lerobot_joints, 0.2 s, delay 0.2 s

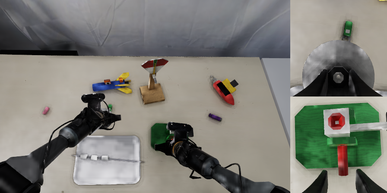R joints 41 85 -37 -21 33 60, 238 -157 87, 37 0 -93, -7 -100 -2, 33. L joints -33 98 -61 18 38 -51, 343 127 115, 42 -1 -91, 6 -100 4, 24. Camera -4 -3 926, 48 -5 -88, -2 -100 4
{"right_j1.pos": 41.0, "right_j2.pos": 85.1, "right_j3.pos": -36.8, "right_j4.pos": -20.7, "right_j5.pos": 33.1, "right_j6.pos": 60.5, "right_grip.pos": 34, "left_j1.pos": -33.2, "left_j2.pos": 98.3, "left_j3.pos": -60.9, "left_j4.pos": 18.1, "left_j5.pos": 38.4, "left_j6.pos": -50.9, "left_grip.pos": 24}

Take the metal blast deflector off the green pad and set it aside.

{"right_j1.pos": 41.6, "right_j2.pos": 85.7, "right_j3.pos": -37.4, "right_j4.pos": -21.5, "right_j5.pos": 34.4, "right_j6.pos": 61.5, "right_grip.pos": 33, "left_j1.pos": -25.8, "left_j2.pos": 98.8, "left_j3.pos": -56.6, "left_j4.pos": 22.2, "left_j5.pos": 36.0, "left_j6.pos": -57.5, "left_grip.pos": 0}
